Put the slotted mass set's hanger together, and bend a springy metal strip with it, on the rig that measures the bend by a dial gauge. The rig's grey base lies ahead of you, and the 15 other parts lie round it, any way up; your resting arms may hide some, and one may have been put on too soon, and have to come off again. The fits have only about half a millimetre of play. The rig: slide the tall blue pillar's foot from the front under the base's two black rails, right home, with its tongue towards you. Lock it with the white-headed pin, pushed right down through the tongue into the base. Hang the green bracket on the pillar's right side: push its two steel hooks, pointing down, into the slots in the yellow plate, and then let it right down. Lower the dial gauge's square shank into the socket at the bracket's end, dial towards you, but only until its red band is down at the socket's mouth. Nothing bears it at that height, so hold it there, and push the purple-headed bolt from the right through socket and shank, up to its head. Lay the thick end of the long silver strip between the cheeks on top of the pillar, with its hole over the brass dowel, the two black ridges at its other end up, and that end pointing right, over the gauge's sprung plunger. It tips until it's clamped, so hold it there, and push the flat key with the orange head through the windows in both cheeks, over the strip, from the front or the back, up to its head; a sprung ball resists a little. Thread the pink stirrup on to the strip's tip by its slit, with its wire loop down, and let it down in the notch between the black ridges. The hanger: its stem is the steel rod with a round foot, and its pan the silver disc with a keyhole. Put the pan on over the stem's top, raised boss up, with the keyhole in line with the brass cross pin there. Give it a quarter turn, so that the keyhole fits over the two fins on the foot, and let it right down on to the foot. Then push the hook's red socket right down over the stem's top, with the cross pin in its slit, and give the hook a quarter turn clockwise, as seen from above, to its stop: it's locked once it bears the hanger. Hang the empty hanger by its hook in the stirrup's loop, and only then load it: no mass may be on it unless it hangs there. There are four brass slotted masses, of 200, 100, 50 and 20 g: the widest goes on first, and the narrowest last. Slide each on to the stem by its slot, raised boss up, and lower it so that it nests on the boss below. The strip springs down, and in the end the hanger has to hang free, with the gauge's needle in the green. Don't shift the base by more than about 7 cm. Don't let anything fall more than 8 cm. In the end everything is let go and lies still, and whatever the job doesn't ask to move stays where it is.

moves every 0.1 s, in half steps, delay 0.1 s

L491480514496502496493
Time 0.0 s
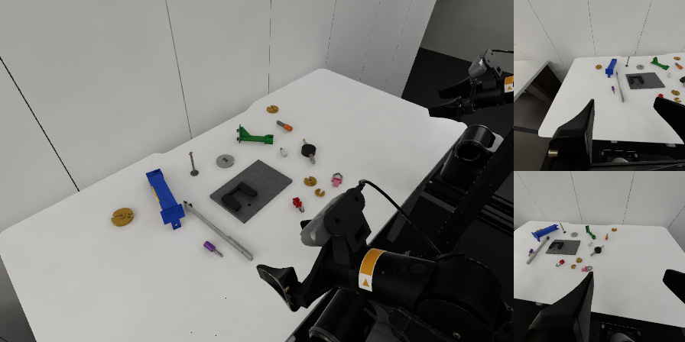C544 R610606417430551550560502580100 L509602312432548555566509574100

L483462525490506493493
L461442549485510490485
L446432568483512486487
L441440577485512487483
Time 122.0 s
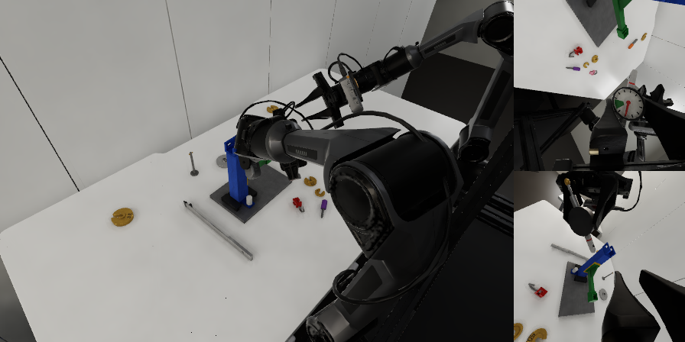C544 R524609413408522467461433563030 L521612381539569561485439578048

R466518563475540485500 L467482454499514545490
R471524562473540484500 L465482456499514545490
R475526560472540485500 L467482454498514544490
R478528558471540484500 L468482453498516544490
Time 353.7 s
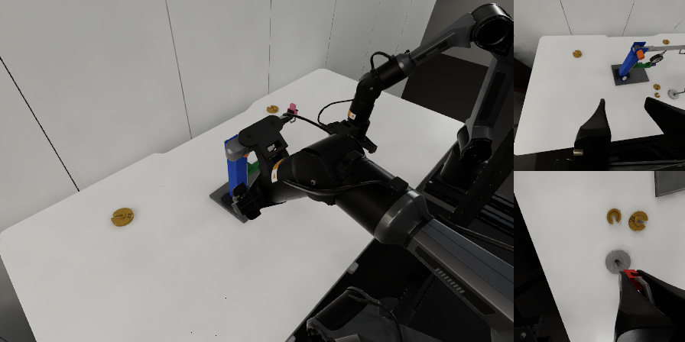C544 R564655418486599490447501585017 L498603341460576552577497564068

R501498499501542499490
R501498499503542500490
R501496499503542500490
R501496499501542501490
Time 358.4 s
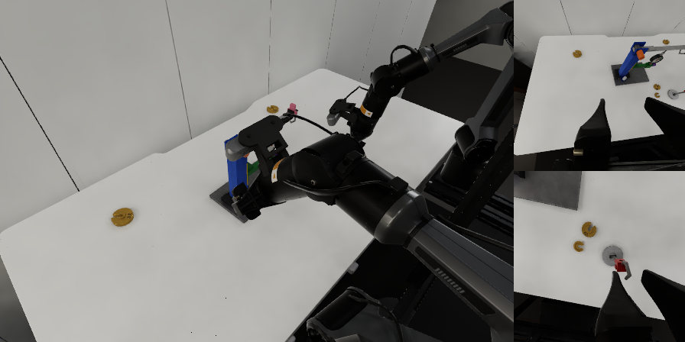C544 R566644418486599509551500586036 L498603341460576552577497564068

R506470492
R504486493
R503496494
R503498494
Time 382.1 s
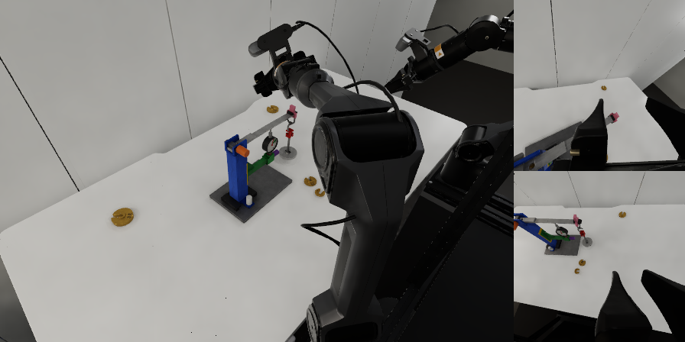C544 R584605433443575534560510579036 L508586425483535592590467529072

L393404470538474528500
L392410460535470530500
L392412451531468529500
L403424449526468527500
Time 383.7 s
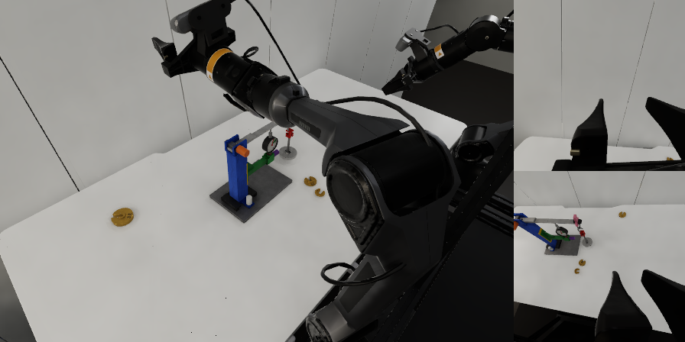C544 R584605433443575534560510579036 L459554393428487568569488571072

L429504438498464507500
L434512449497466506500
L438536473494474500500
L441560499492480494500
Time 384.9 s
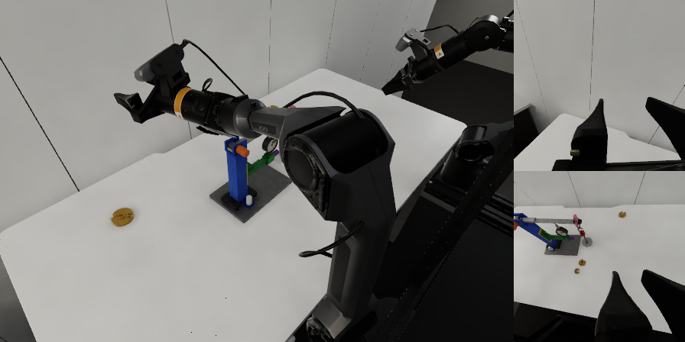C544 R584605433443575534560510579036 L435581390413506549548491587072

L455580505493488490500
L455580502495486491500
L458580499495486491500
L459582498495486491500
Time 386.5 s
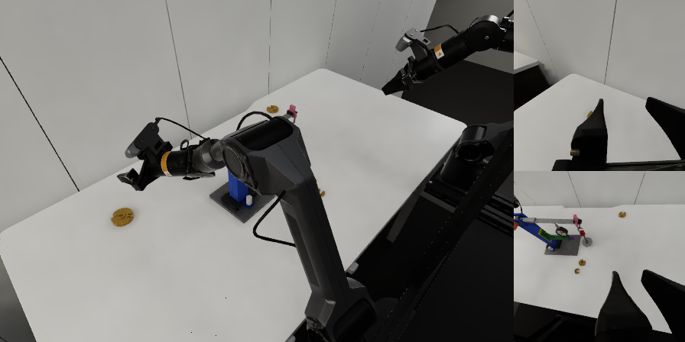C544 R584605433443575534560510579036 L420636388412538530530495595072

L481560480496488496500
L481564477496488496500
L478578474494488494500
L481556477494490497500
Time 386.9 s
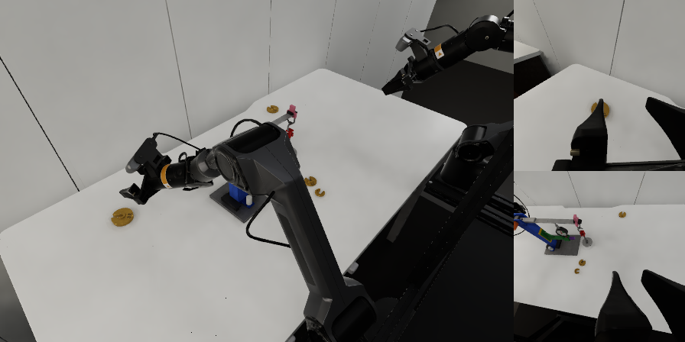C544 R584605433443575534560510579036 L418647385413543525526497596072

L483556477494488497500
L485554476494488497500
L485558476494488497500
L485554476493490498500
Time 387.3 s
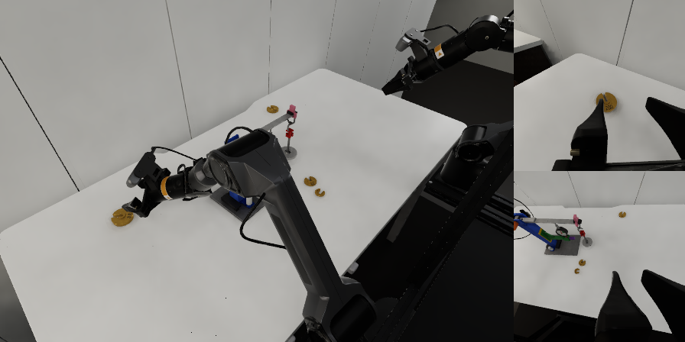C544 R584605433443575534560510579036 L418656383415548521523498597072

L483544480494492500500
L482534484496494501500
L482526487497494503500
L485524490497494503500
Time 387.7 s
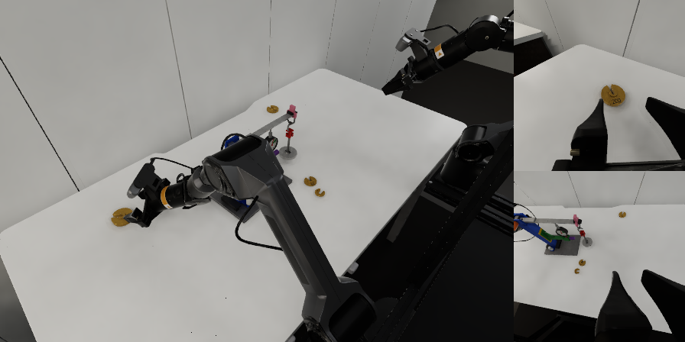C544 R584605433443575534560510579036 L417663381416550518520500598072

L486520491497496503500
L485518493
L482518493499496504500
L480518494
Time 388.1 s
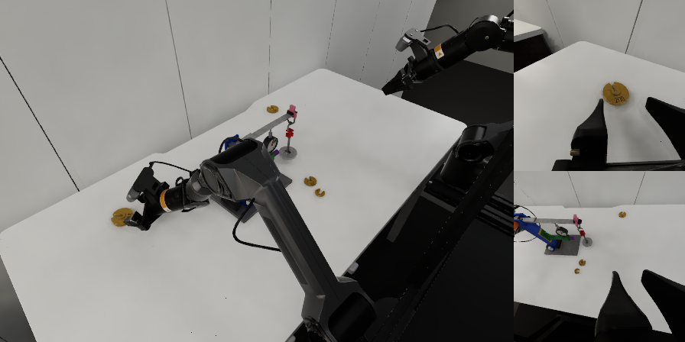C544 R584605433443575534560510579036 L416666380416551517520500598072

L485514495
L487508496
L490504496
L490504496
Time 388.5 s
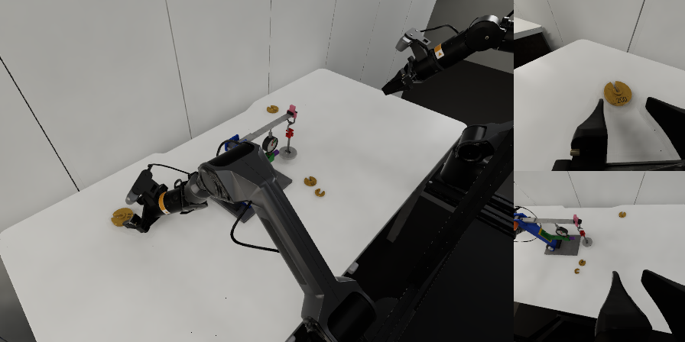C544 R584605433443575534560510579036 L415667380416551517519500598072

L492504494
L492502494
L494500494
L497498497
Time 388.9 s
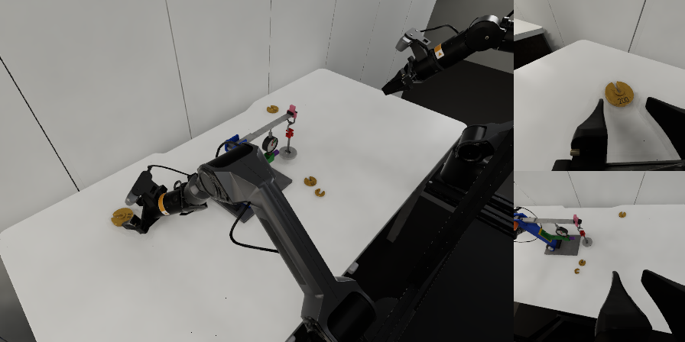C544 R584605433443575534560510579036 L414668380415550516519501598072

hold
hold
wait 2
L487508504
L477514505
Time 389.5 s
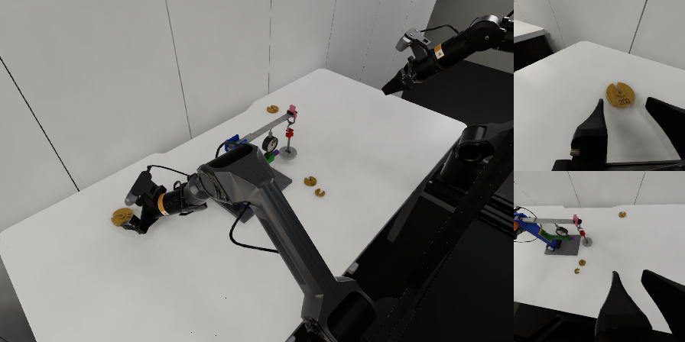C544 R584605433443575534560510579036 L413668380414549516518501598072

L473518504
L479520504
L484518504
L489516505
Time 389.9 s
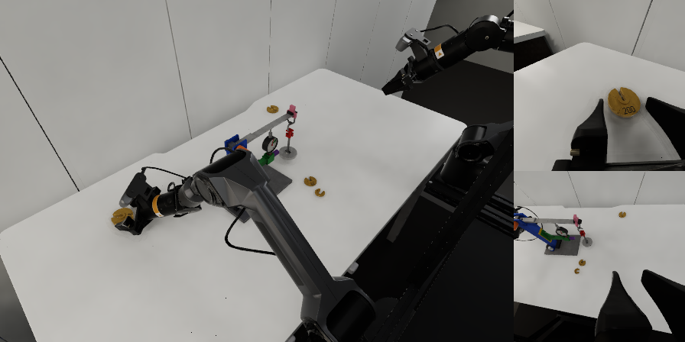C544 R584605433443575534560510579036 L408670380413548515518501598072

L489516505
L493514504
L496512504
L497512503
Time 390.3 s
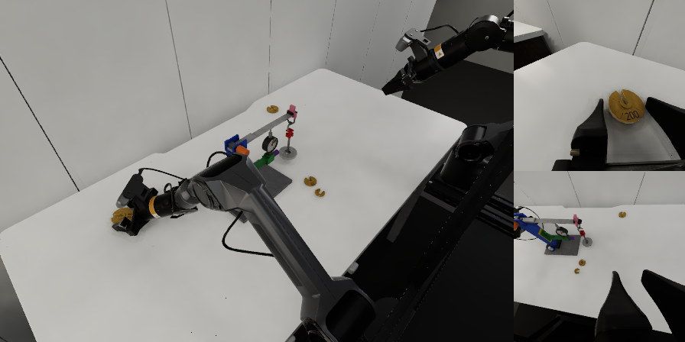C544 R584605433443575534560510579036 L406671381413548515518501598072

L500510503499500496494
L501508501499500496494
L503508503499500496493
L503506503500500497495
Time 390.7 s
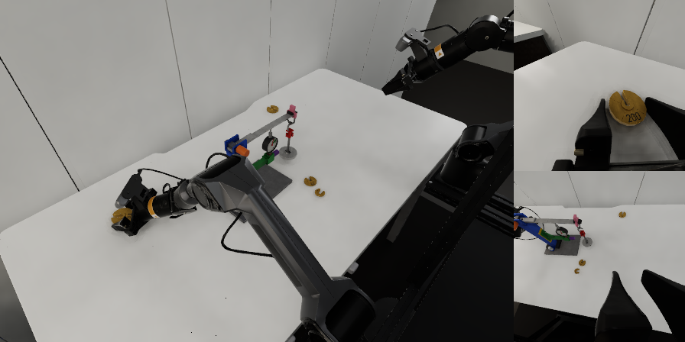C544 R584605433443575534560510579036 L406671381413548514517501599065

L504506504500502497493
L504506504500502497495
L503506503500502497494
L501504501
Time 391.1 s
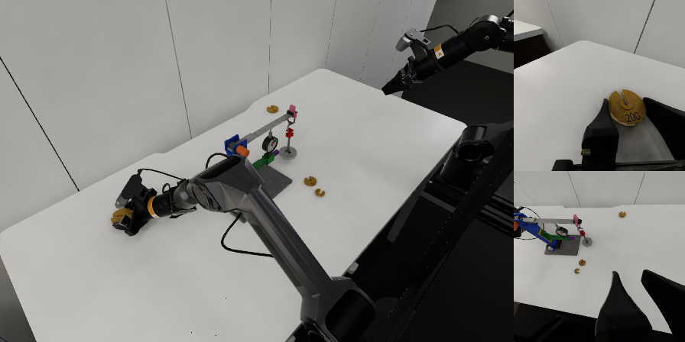C544 R584605433443575534560510579036 L406672381414549515518501598058

L501502501501500499493
L501500501501500499493
L501502501500500500460
L501502501499500499460
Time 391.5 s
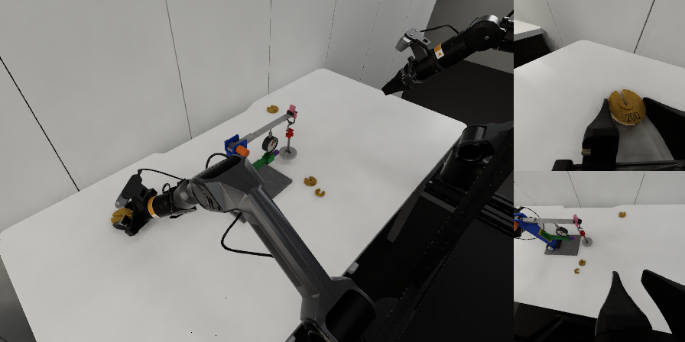C544 R584605433443575534560510579036 L406672381414549515518501598058

L501502501501500499460
hold
hold
hold
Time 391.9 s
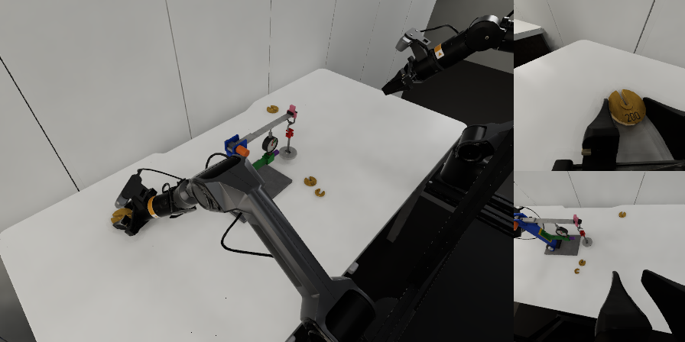C544 R584605433443575534560510579036 L406672381414549515517501598058

L517488492
L534472484
L557448464
L570424452
L574400450501500507490
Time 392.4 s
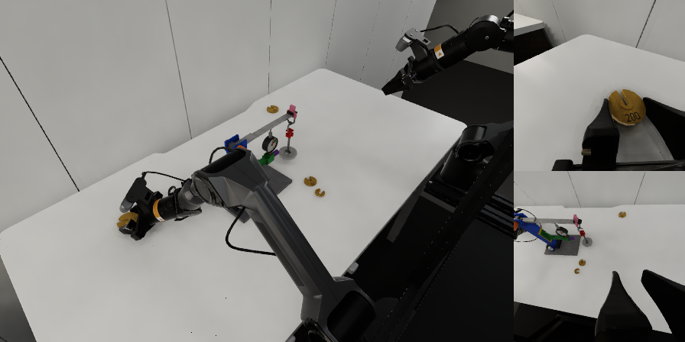C544 R584605433443575534560510579036 L415671375418555514518501598058

L567380452503500514490
L565370452504500516490
L565372449504498516490
L573382449504500516490
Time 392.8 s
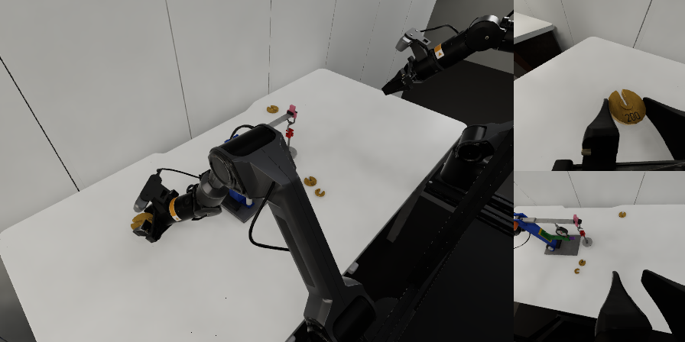C544 R584605433443575534560510579036 L429656366418555515519502598058

L580390451503502514490
L580414468504506513490
L577436482504510513490
L571450493504512513490
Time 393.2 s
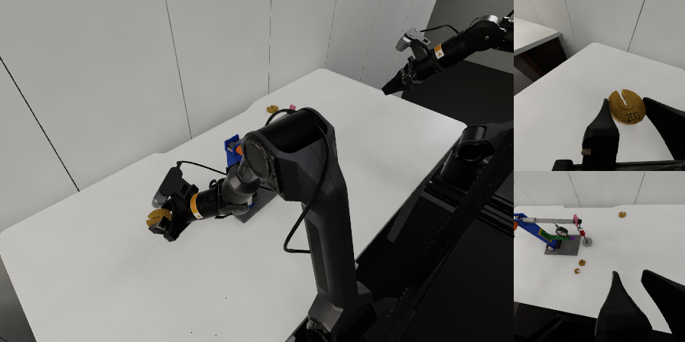C544 R584605433443575534560510579036 L445646359419555519523501597058

L571462504504516513490
L570468513504518513490
L572474517505520514490
L572476520505522514490
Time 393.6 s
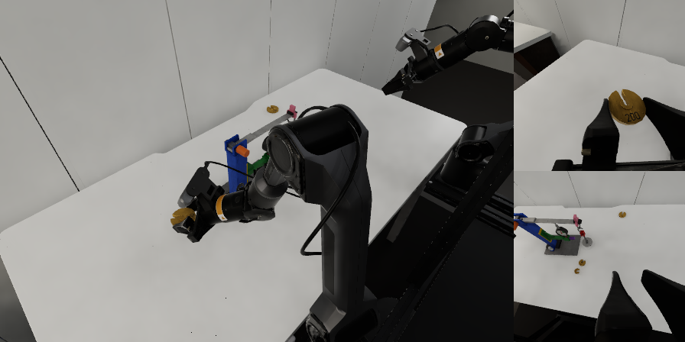C544 R584605433443575534560510579036 L459646360421555527534502594058

L572478523507522513490
L570478524507522513490
L572478525508522511490
L573480524508522511490
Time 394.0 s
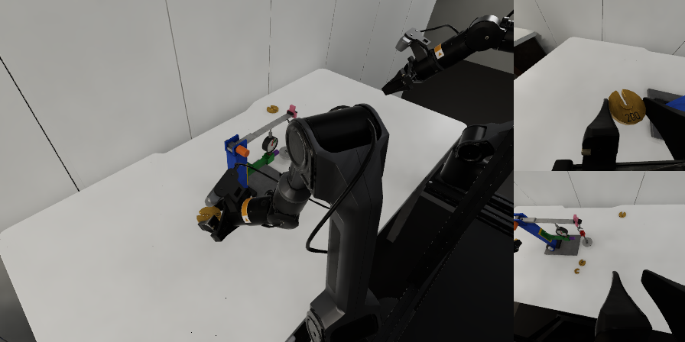C544 R584605433443575534560510579036 L474648363426556537546502589058

L572480525510522513490
L570480530510522513490
L569480534510520510490
L567486532508518509490
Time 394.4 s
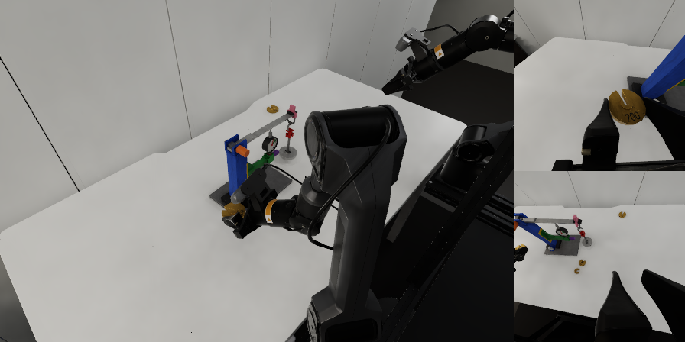C544 R584605433443575534560510579036 L488648368432554549559501581058

L561490541507516510490
L556492549507512510490
L553490560507512510490
L547488572510510510490
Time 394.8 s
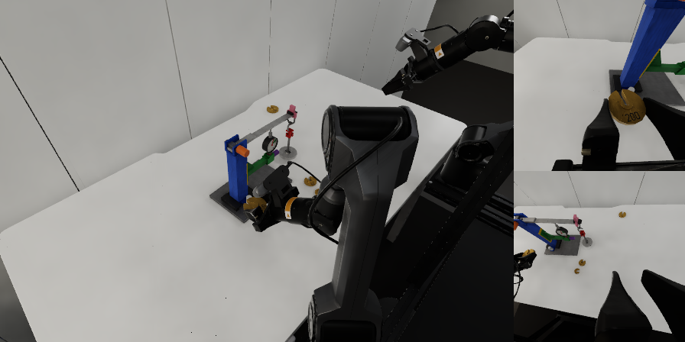C544 R584605433443575534560510579036 L500650374437554556566500575058

L542488576507508510490
L538488577507506510490
L538488577507506510490
L540492576505506509490
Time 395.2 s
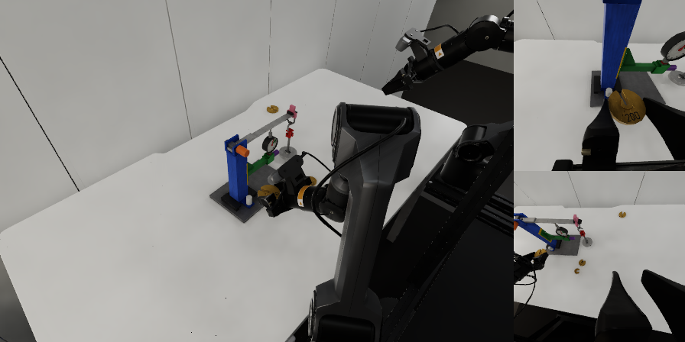C544 R584605433443575534560510579036 L508652386439553559570501571058

L541494577504508507490
L541494577504508507490
L542492579506508506490
L544492577506506506490
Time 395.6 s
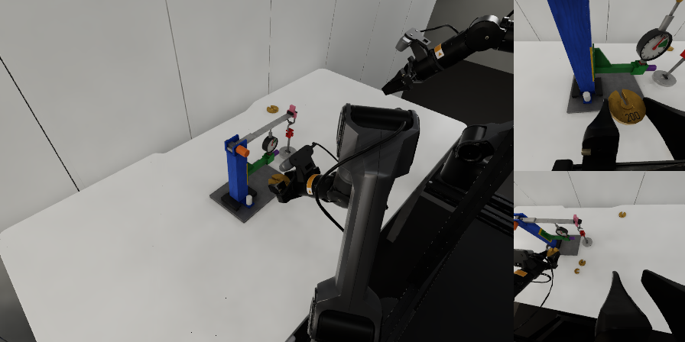C544 R584605433443575534560510579036 L516654399442552562573500568058

L544492577506506506490
L544492577503508506490
L542492576503508506490
L544492577503508506490
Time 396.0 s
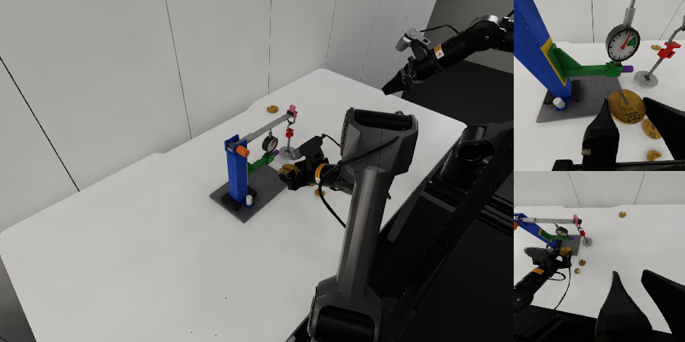C544 R584605433443575534560510579036 L524656411445552565576500565058

L544490574506506506490
L540490567506506506490
L527486549506504506490
L519484543504502504490
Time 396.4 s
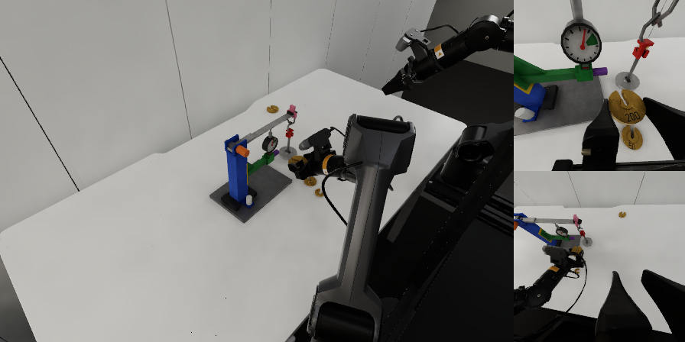C544 R584605433443575534560510579036 L531658422448552568579500561058

L515484538504502504490
L515484538504502504490
L512482533506502506490
L504484527506502506490
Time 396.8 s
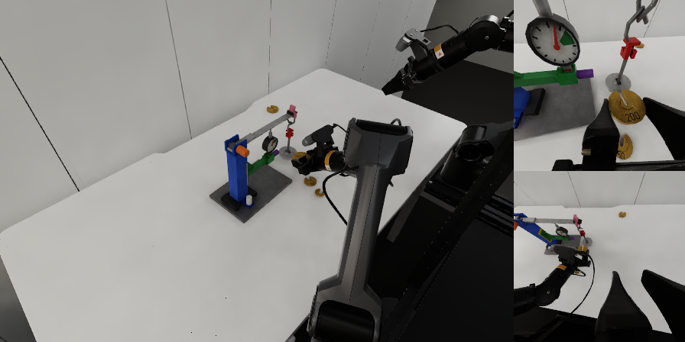C544 R584605433443575534560510579036 L533660427449552568580501560058

L495484521504500504490
L490484521504500504490
L485482520506498506490
L481482518506498506490
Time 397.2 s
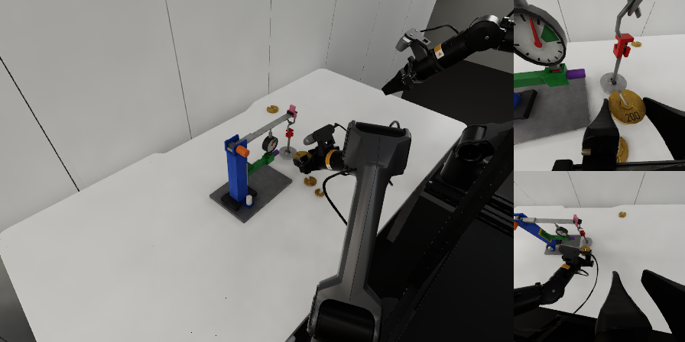C544 R584605433443575534560510579036 L535661429450552569581500559058

L478484518506496506490
L481480515507498504490
L487478512506498506490
L490476510506498506490
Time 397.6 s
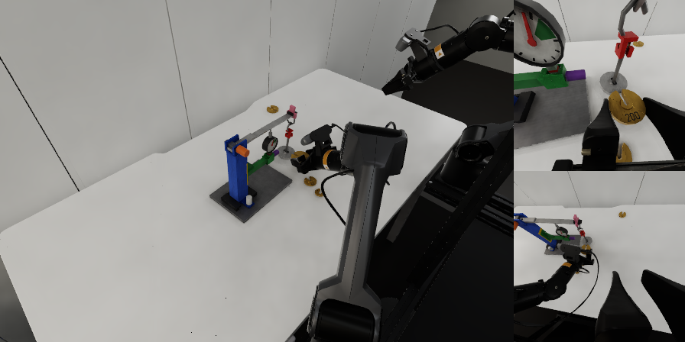C544 R584605433443575534560510579036 L533662430449552569580501559058

L491476508504498504490
L491476508504498504490
L491476508507498504490
L493478507506498503490
